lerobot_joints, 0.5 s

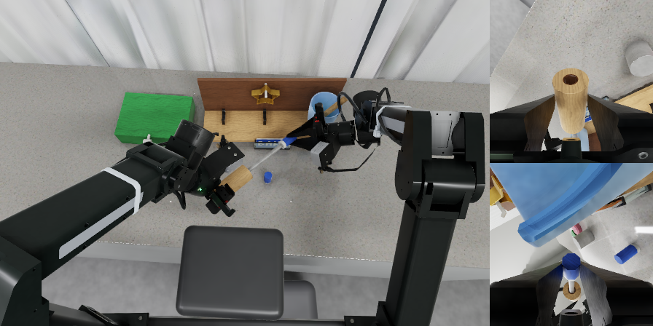R joints -3 137 86 -35 -71 -151, 429 -115 131, 7 93 -36, -49 -28 -83, 20. L joints -28 99 57 -31 14 21, 290 53 159, 12 -35 -93, 77 62 -14, 40. Camera 90 -10 814, 37 2 -93, 0 -100 -2
{"right_j1.pos": -3.0, "right_j2.pos": 137.5, "right_j3.pos": 86.1, "right_j4.pos": -34.8, "right_j5.pos": -71.2, "right_j6.pos": -150.6, "right_grip.pos": 23, "left_j1.pos": -27.8, "left_j2.pos": 99.0, "left_j3.pos": 56.6, "left_j4.pos": -31.0, "left_j5.pos": 14.4, "left_j6.pos": 20.7, "left_grip.pos": 47}

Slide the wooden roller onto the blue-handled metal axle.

{"right_j1.pos": -3.5, "right_j2.pos": 138.8, "right_j3.pos": 88.8, "right_j4.pos": -34.7, "right_j5.pos": -70.5, "right_j6.pos": -154.9, "right_grip.pos": 5, "left_j1.pos": -30.9, "left_j2.pos": 96.6, "left_j3.pos": 52.7, "left_j4.pos": -28.4, "left_j5.pos": 8.3, "left_j6.pos": 15.7, "left_grip.pos": 31}
